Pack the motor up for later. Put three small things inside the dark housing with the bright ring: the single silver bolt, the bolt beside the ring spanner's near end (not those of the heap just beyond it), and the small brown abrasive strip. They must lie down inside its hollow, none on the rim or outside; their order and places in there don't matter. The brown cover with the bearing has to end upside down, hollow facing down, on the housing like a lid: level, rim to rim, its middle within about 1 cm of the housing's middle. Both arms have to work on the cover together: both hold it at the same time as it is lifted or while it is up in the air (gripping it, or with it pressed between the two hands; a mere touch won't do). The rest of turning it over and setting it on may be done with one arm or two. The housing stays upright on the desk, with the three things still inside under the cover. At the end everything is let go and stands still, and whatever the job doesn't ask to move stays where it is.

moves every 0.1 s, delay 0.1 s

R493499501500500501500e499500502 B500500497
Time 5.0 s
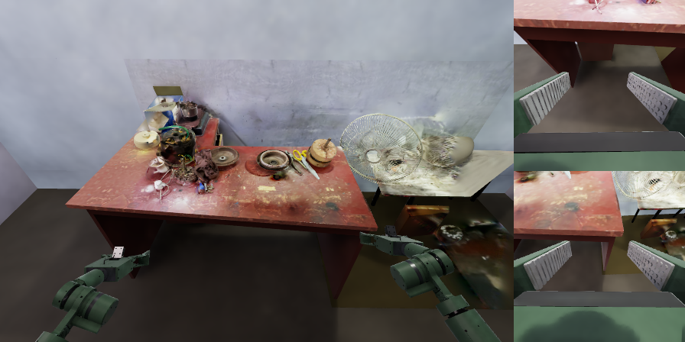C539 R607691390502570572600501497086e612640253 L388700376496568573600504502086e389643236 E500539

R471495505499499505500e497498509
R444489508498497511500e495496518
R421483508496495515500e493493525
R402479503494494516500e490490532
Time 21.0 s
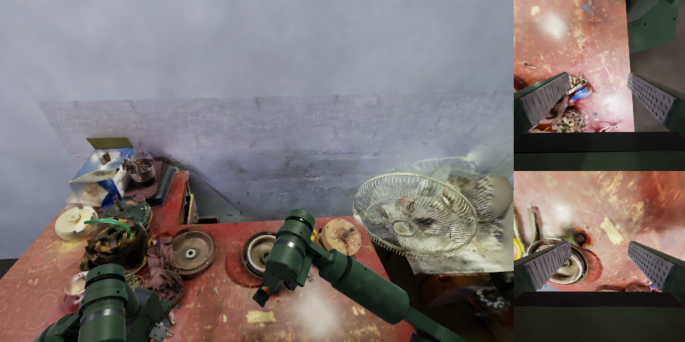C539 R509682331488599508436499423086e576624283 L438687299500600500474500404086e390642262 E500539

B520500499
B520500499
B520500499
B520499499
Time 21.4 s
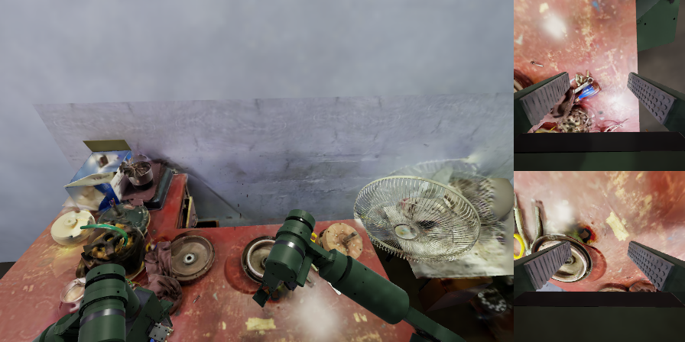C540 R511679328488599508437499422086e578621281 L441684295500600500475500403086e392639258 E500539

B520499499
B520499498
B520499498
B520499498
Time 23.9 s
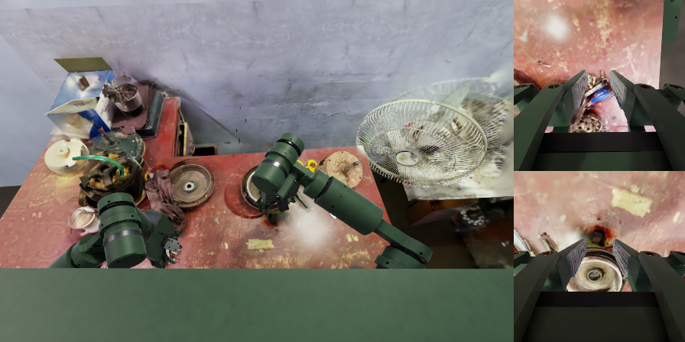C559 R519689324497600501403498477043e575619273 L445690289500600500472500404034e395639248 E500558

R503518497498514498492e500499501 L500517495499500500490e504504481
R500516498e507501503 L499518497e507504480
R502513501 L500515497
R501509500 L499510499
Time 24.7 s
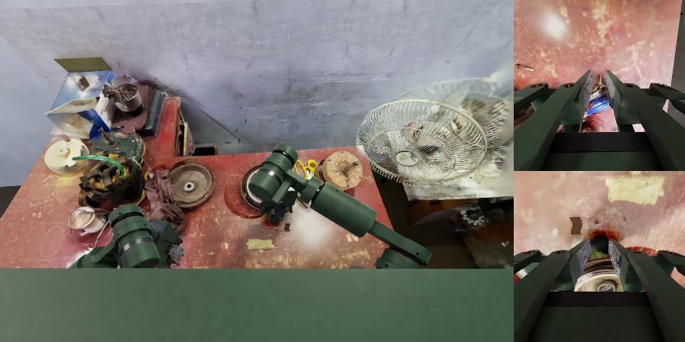C559 R520698323500600499400500494031e575620272 L445699288500600500472500404019e395641240 E500558

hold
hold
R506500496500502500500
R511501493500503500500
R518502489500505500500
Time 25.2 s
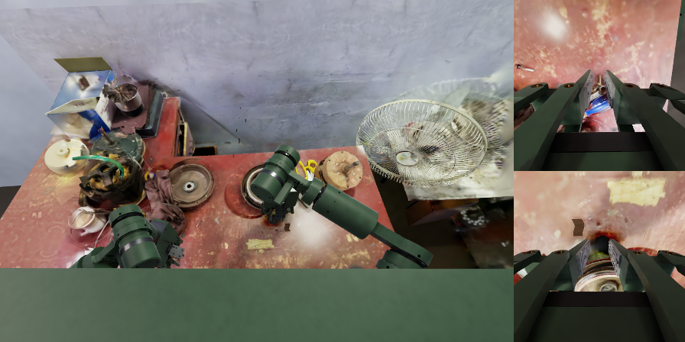C559 R522698322500600499400500496031e577621271 L445699288500600499472500404019e395641240 E500558

R523501485500507500500
R519502487500505500500
R513502491500504500500
R507501495
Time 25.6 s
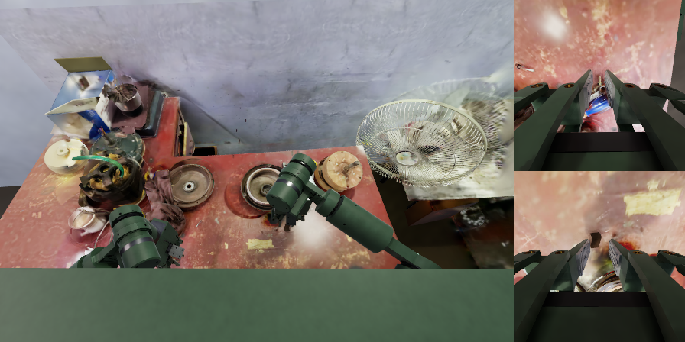C559 R530698317500600499400500504031e582627266 L445699288500600499472500404019e395641240 E500558

R502501498
hold
hold
R500500500500499500500 L499501500
R500501499500497500500 L499502499
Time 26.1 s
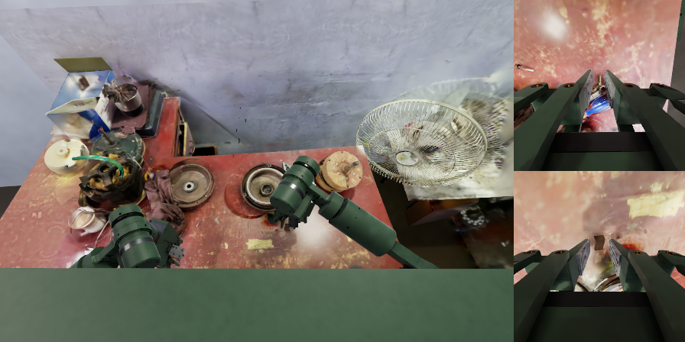C559 R531699316500600499400500505031e584628264 L445699288500600499472500404019e396641240 E500558

hold
R501501500500498500500 L500502499e507502491
R501501500500497500500 L499502500e509502489
L500502499
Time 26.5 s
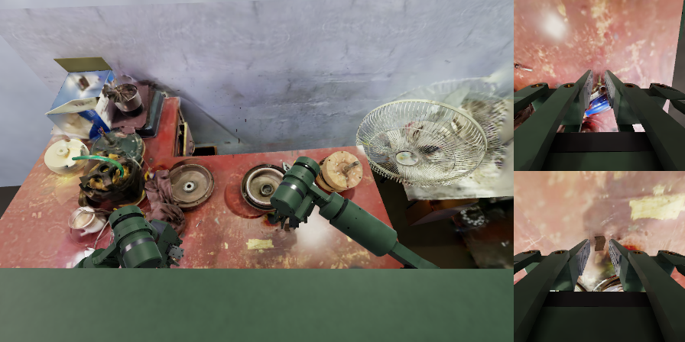C559 R532699315500600499400500501031e584628264 L444700288500600500472500404019e397641238 E500558

R500501500
L500502500
R500502499 L500503500
R500503499 L500503500e507501491
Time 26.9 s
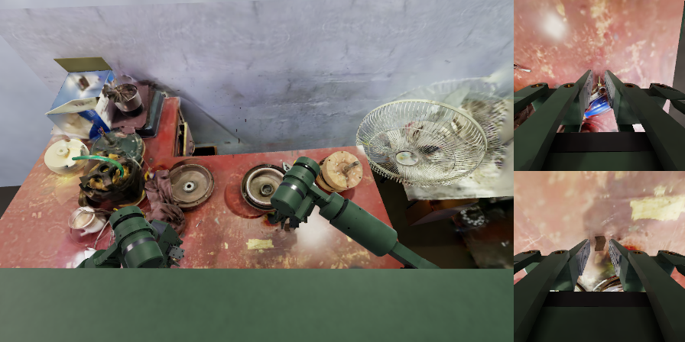C559 R531699315500600499400500501031e584628264 L444700288500600499472500404019e398641236 E500558

R500503500 L500503500e508501490
R500502500 L501502499
R500502500 L500502500
R500503500 L500503500
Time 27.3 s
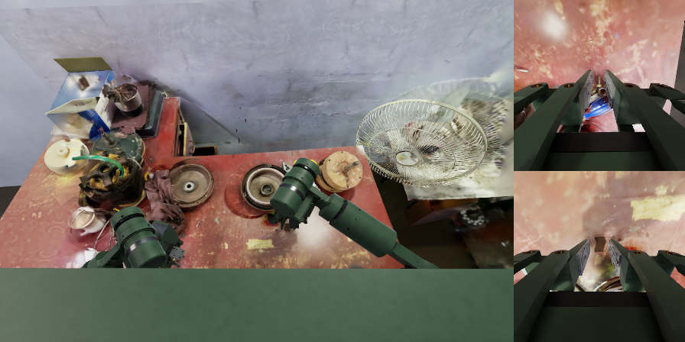C559 R531700315500600499400500501031e584628264 L444701288500600499472500404019e400642234 E500558

R500503500 L500503500
R500503500 L499502500e504501493
R500503500 L499502500e505501492
R501503500 L501503499
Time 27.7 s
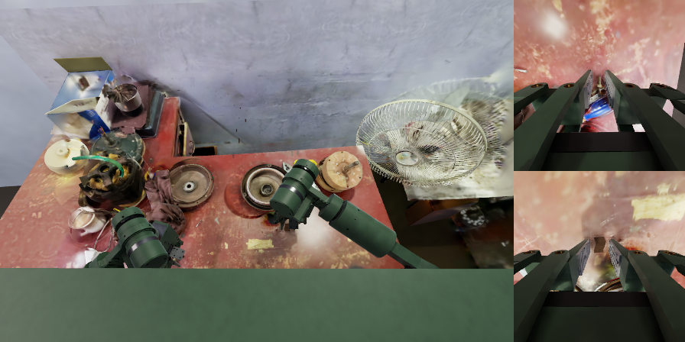C559 R531701315500600499400500501031e584628264 L444702288500600500472500404019e401642233 E500558

R501503500 L500503500
R500503500 L500502500
R500500500 L500500500
R500500500
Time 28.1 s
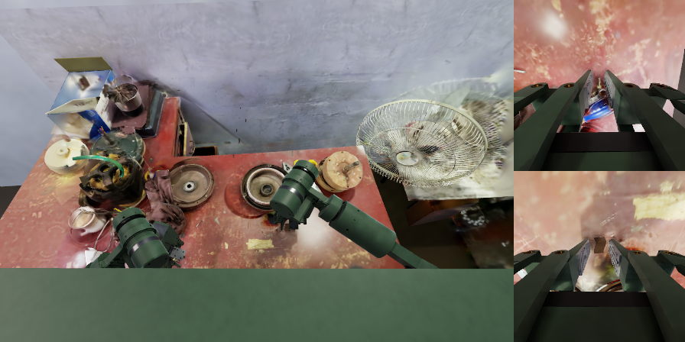C559 R532702315500600499400500501031e585628264 L444703288500600500472500404019e401642233 E500558

L500500500
L500499500
L500498500
hold
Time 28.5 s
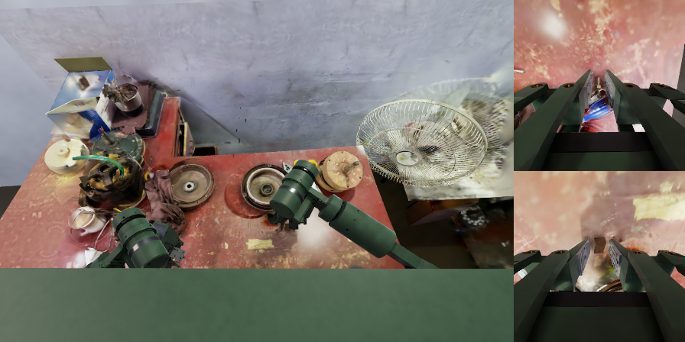C559 R531702315500600499400500500031e584628264 L444703287500600499472499404019e401642233 E500558

L500499500500500500481
L500500500500500500481
L500500500500500500489
hold
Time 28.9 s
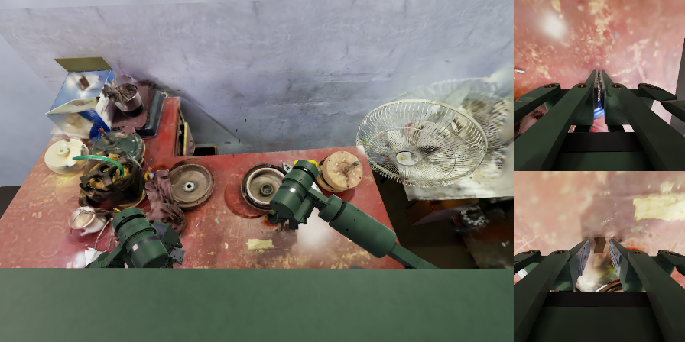C559 R531702315500600499400500500031e585628264 L444702287500600499472499404003e401642233 E500558

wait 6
R500501500
R500502500
hold
R499502499
R499502499
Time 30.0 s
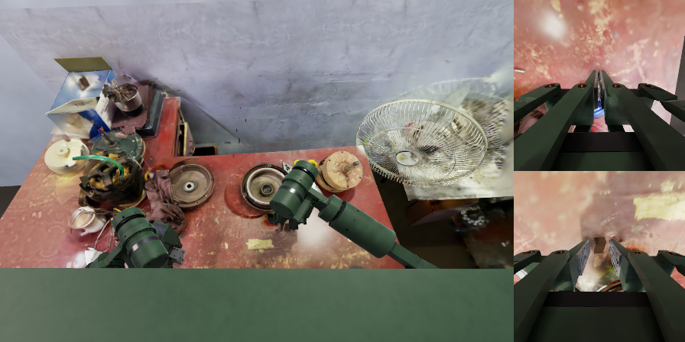C559 R531703315500600499400500500031e585628264 L444702287500600499472499404003e401642233 E500558

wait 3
R500499500
R500498500
hold
R500499500500500500495
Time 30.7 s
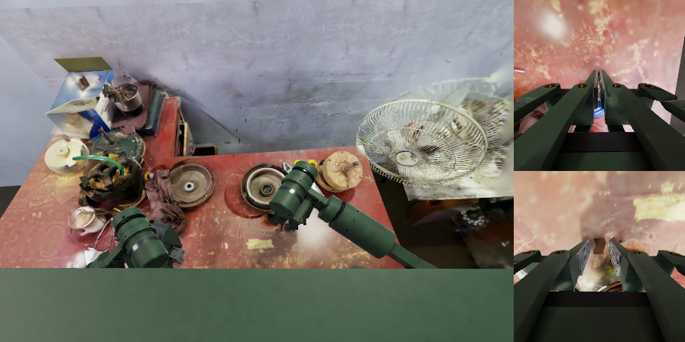C559 R531703315500600499400500500031e584628264 L444702287500600499472499404003e401642233 E500558

R500500500500500500495
R500500500500500500495
R500500500500500500493
R500500500500500500495
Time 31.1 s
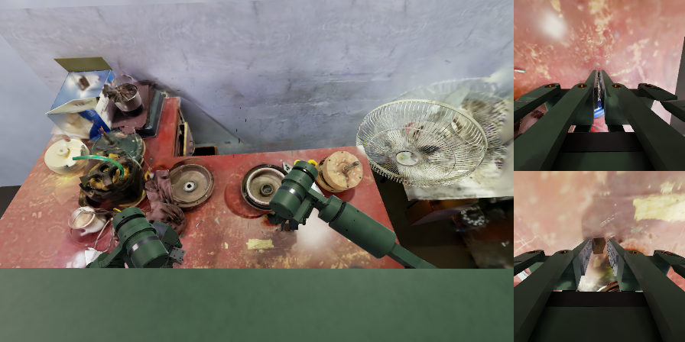C559 R531703315500600499400500500025e584628264 L444702287500600499472499404003e401642233 E500558

R500500500500500500493
R500500500500500500493
R500500500500500500495
R500500500500500500493
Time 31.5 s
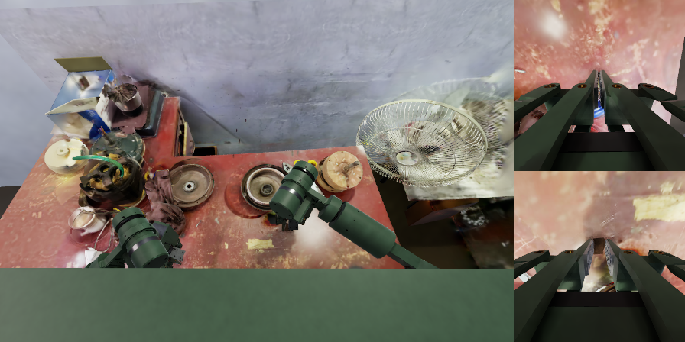C559 R531703315500600499400500500019e584628264 L444702287500600499472499404003e401642233 E500558

R500500500500500500495
R500500500500500500495
R500500500500500500506
hold
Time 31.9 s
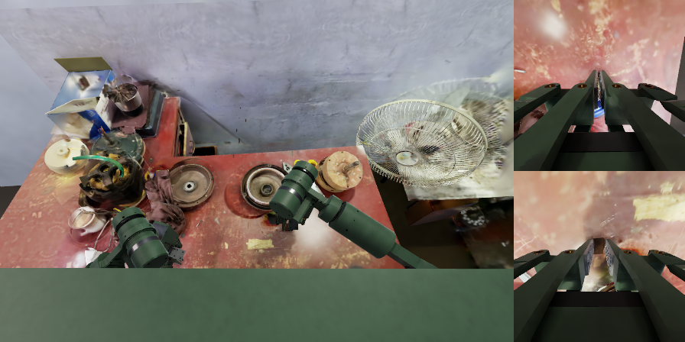C559 R531703315500600499400500500019e584628264 L444702287500600499472499404003e402642233 E500558

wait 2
R500489500 L500490500
R500477500 L500480500
R499464502 L503470502
R498454504 L504462504
R492470523504482502500 L512470512502499498498
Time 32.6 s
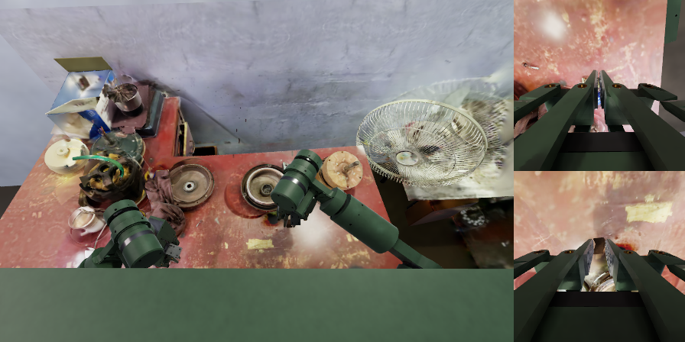C559 R532690315500600499400500500019e584626267 L444692287500600499472499404003e405641236 E500558

R487488540508465504500 L520480518503498496498
R488496547509461503500 L527490524503497496498e525496512
R487499550510459501500 L532497529503497496498e526495512
R490504544510465500500 L533499529503497495498
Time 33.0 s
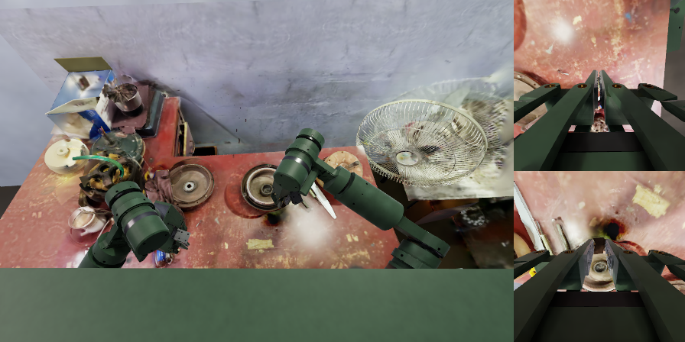C559 R525685332493599509414498450019e586620277 L454685296505600503475504403002e415640243 E500558

R491509538509470499500 L534499531503497495498
R496520520504484499500 L534500530503497495498
R501528504501498500494 L533500530503496495498
R501525499500500500495 L533499530502496496498
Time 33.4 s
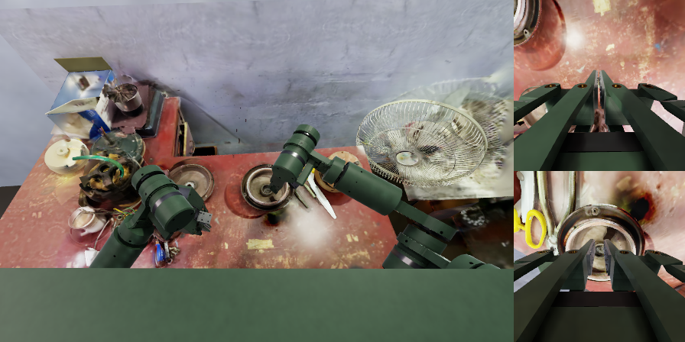C559 R522691344489598516435505424014e588616282 L469684310512599508481511402002e422637249 E500558

R500500500500500500495 L500500500500500500498
R500500500500500500495 L500500500500500500498
R500506500500500500495 L510502508
R501503499 L504499504
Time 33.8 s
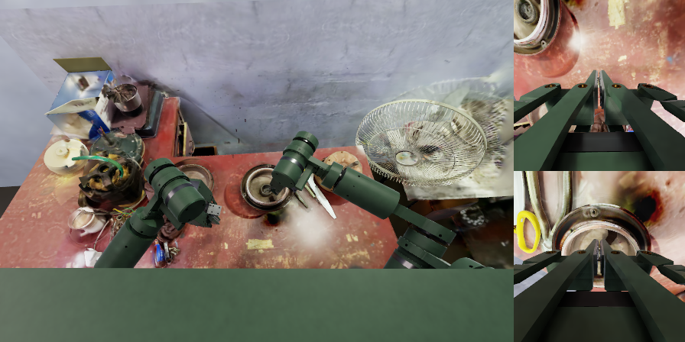C559 R522695344489598516435505424001e588617281 L474685314514598510483512402002e425636251 E500558

hold
hold
R498502499498507500509
R496504498497513500509
R493505497495521499522
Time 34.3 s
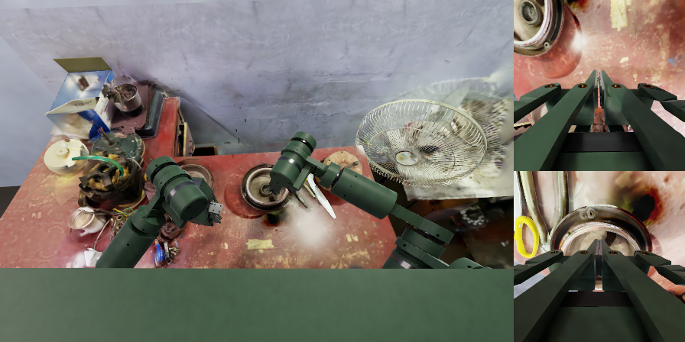C559 R521696344490598514430503429002e586617281 L475684315515598510483512402002e426635252 E500558

R492507496493528499518
R492505496495523499519
R494503497497516499511
R497501499499508500507
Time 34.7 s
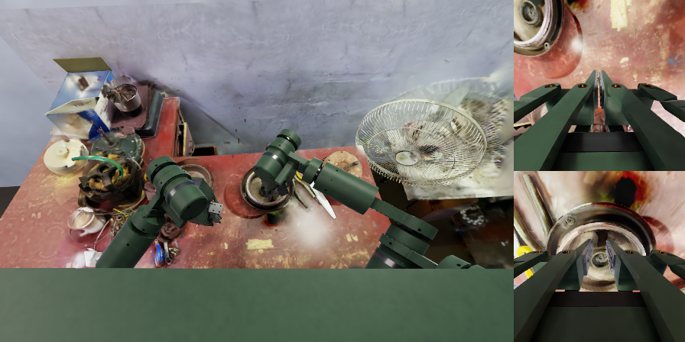C559 R519698343496600509410500457024e577612281 L475684315515598510483512402002e426635252 E500558

hold
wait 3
R500501500
R500502500
hold
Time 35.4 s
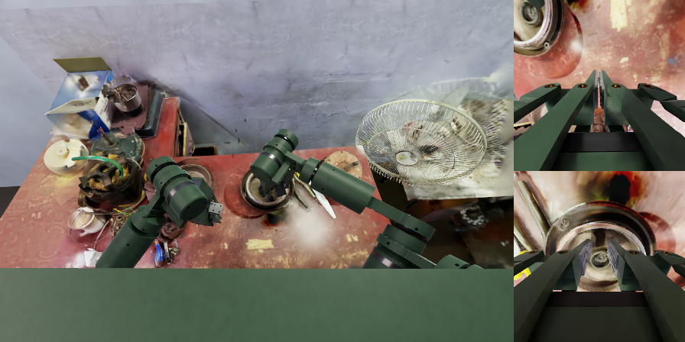C559 R518698343496600509408500461027e575612281 L475684315515598510483512402002e426635252 E500558

R500502500
R500503500
hold
R500501500
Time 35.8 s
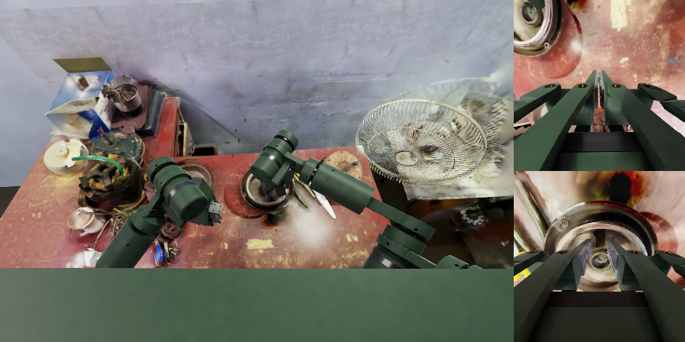C559 R518699343496600509408500461027e575612281 L475684315515598510483512402002e426635252 E500558

R500502500
Re503497504
R500502500e503497505
R501502501
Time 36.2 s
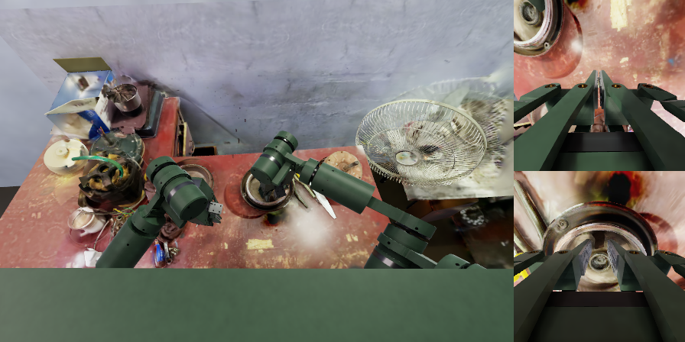C559 R518700342496600508408500461027e576612282 L475684315515598510483512402002e426635252 E500558

hold
R500501500
R500502500
hold
R500502500
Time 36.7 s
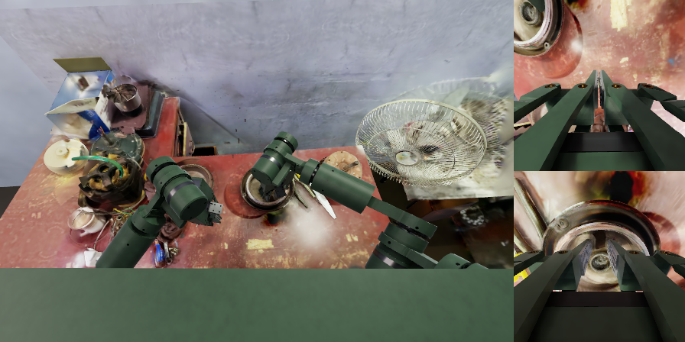C559 R518701343496600509408500461027e576611282 L475684315515598510483512402002e426635252 E500558

R500502500
R500502500
R499503500
R500502500
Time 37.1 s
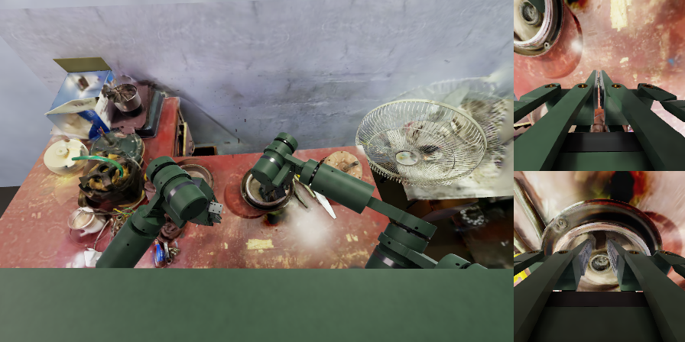C559 R518701343496600509408500461027e576611282 L475684315515598510483512402002e426635252 E500558

R500500500
hold
R500499500
hold
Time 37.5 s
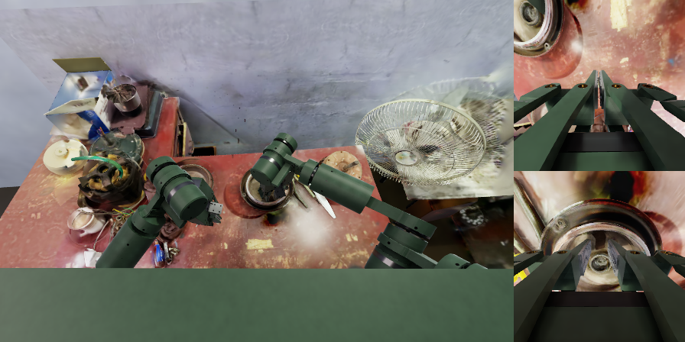C559 R518701343496600509408500461028e576611282 L475684315515598510483512402002e426635252 E500558

hold
R500500500500500500495
R500500500500500500495
R500500500500500500495
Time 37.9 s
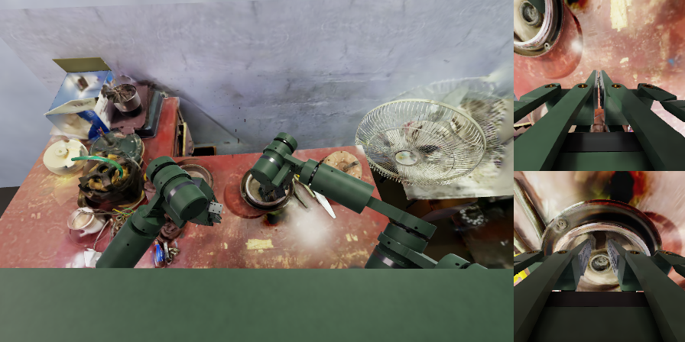C559 R518701343496600509408500461026e576611282 L475684315515598510483512402002e426635252 E500558

R500500500500500500493
R500500500500500500495
R500500500500500500493
R500500500500500500493
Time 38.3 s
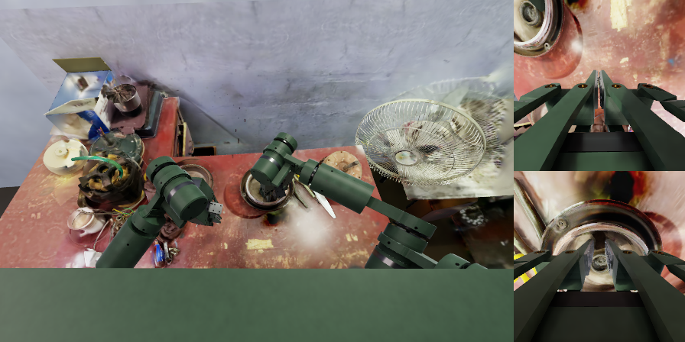C559 R518701343496600509408500461019e576611282 L475684315515598510483512402002e426635252 E500558

R500500500500500500495
R500500500500500500495
R500500500500500500506
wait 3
R500496500500498500500
R501491501501496500500
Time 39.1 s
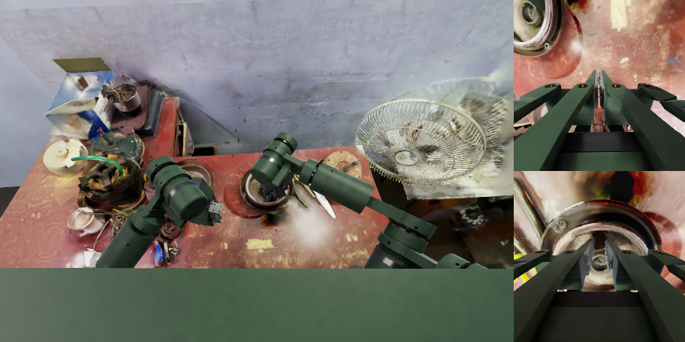C559 R518701343496600509408500461019e576611282 L475684315515598510483512402002e426635252 E500558

R501486502501493501500
R501483502501491501500
R502484503501491500500
R502486502501491500500
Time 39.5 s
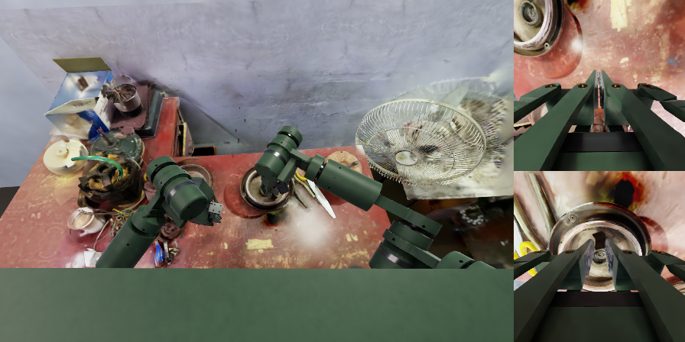C559 R519695343495599509413500451019e579612283 L475684315515598510483512402002e426635252 E500558

R502498502501491501500
R502510502501490501500
R502513502501490500500
R502514502500491500500
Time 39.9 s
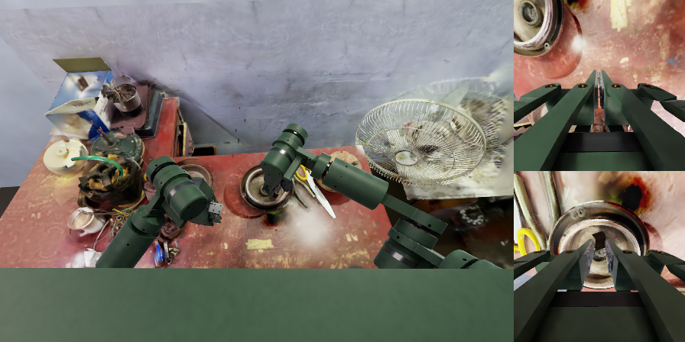C559 R519695344492599510422500438019e582612284 L475684315515598510483512402002e426635252 E500558

R503512501500493500500
R502509501501495500500
R501505500
hold
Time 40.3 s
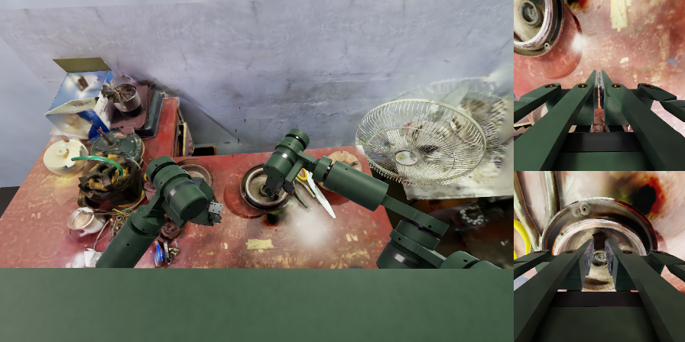C559 R520699345491599510428500431019e583613284 L475684315515598510483512402002e426635252 E500558

R500500500500500500514
R500500500500500500510
R500500500500500500508
hold
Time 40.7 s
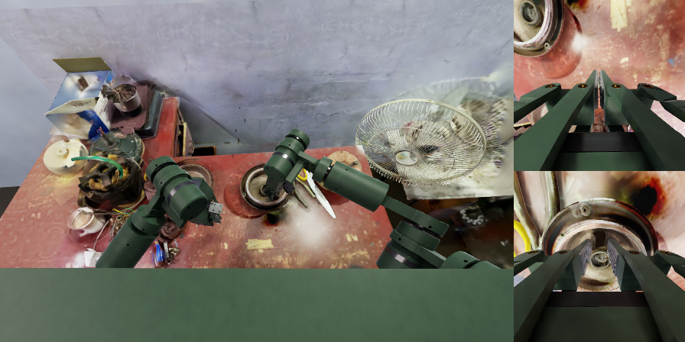C559 R520699345491599510428500431027e583613284 L475684315515598510483512402002e426635252 E500558

hold
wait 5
R499490500 L508500509501502499499
R499479501 L515501518501504497499
R499466503 L524500530502506496499
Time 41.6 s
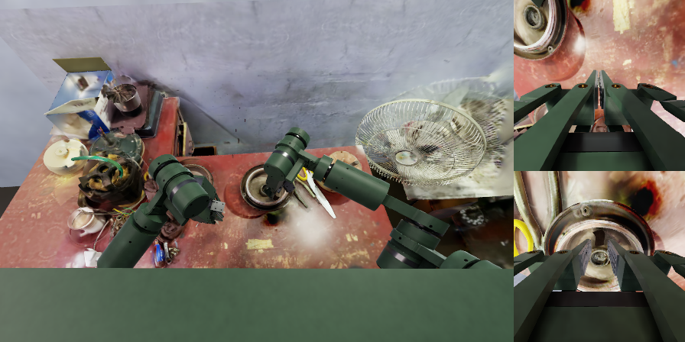C559 R520696344491599510428501431027e584613284 L477685317516598510481513403002e427634254 E500558

R499456504 L533499541504507495499
R511454507505496508500 L534499543504507495499
R524453509510492516500 L533499542504508495499
R530456508511491517500 L534498543505508494500
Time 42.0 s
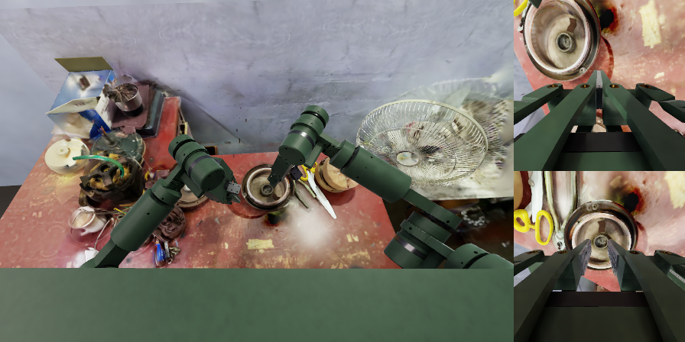C559 R523677347482597515431498427027e593613286 L492685334525596513472520406000e430628266 E500558

R531455508512491517500 L535499543505508495500e502477535
R515456507512493515500 L529503537504507496500e500478532
R500500500500500500500 L500500500500500500500
R500500500500500500500 L500500500500500500500
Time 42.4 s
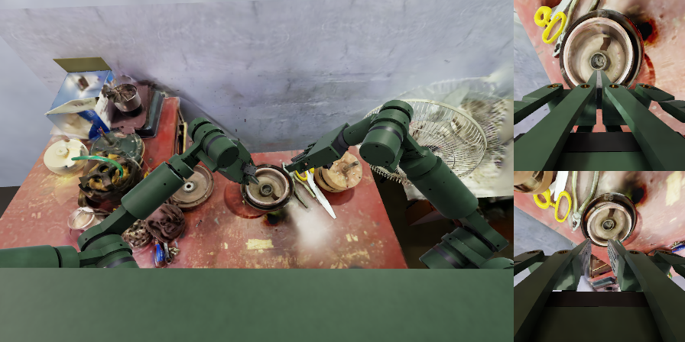C559 R532661349461589525440496420027e614621280 L504685348533593515465527410000e431621277 E500558

R500485503504498504500 L508503510
R503495501 L502500505
hold
hold
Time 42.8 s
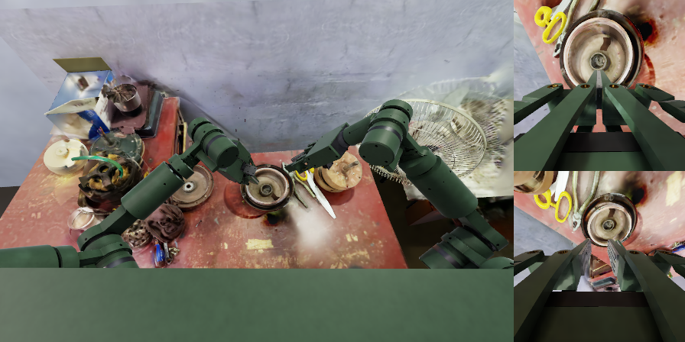C559 R531659350459588526441497419027e614620280 L505685350533593515465527411000e431621277 E500558

hold
L500500499e500500500
L499500498498497500500e499500501
L497501496497493501500e498499502
L495500495496491501500e496500503
L493501493494489501500e495499504
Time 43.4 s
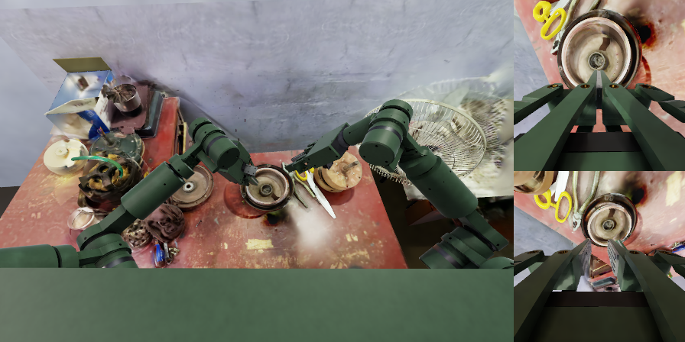C559 R531659350459588526441497419027e614620280 L504686348532594514471524407000e430620278 E500558

L492501492494487501500e495499504
L491501491494485502500e494500504
L490502490493483503500e494499505
L488502489493482503500e493498506
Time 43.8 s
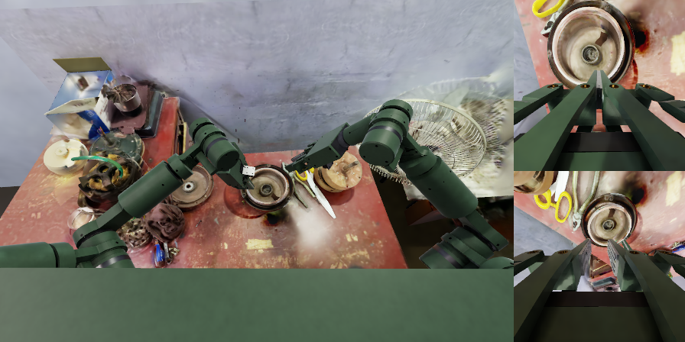C559 R531659350459588526441497419027e614620280 L500686344527596511492514401000e428620280 E500558

L487502488494482503500e492499505
L487502489494482504500e493498505
L486503489494482504500e495497506
L486502490495483504500e494498505
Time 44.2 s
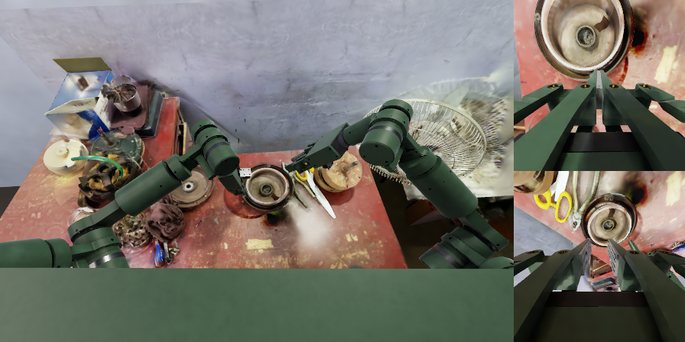C559 R531659350459588526441497419027e614620280 L494687339519598508520504402000e425619282 E500558

L486502490496484504500e494498505
L487502492497485504500e495499504
L489502493497487504500e496498503
L491501494498490503500e496499503
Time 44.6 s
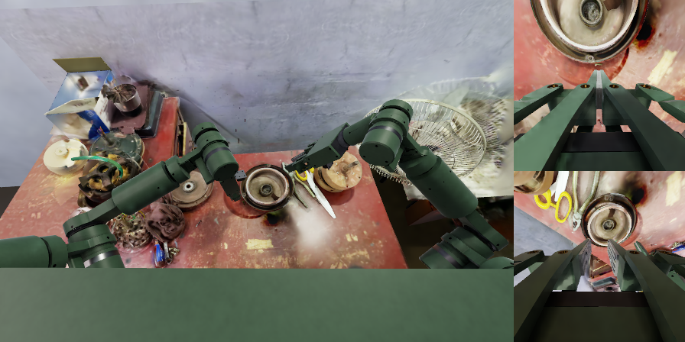C559 R531659350459588526441497419027e614620280 L488688335511599505543500410000e422619284 E500558

L493501495499493502500e496500502
L496501497499496501500e498500501
Le500500500
hold
